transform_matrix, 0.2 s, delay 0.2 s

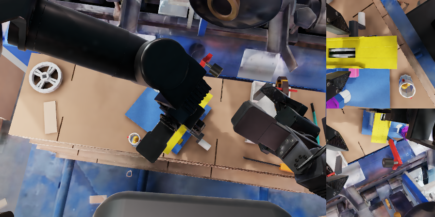R 340 -154 189, 62 16 -77, 75 -41 52, 45. L 313 -3 41, 8 -5 -100, 49 87 0, 69. Camera 148 24 773, 25 4 -97, 16 -99 0
right matrix: 0.239 0.751 0.615 0.340 0.897 -0.413 0.156 -0.154 0.371 0.515 -0.773 0.189; gripper: 0.045
left matrix: -0.869 0.488 0.084 0.313 0.486 0.873 -0.050 -0.003 -0.098 -0.002 -0.995 0.041; gripper: 0.069

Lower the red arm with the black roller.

right gripper: 0.046
left matrix: -0.882 0.460 0.098 0.316 0.458 0.888 -0.046 0.009 -0.108 0.004 -0.994 0.073
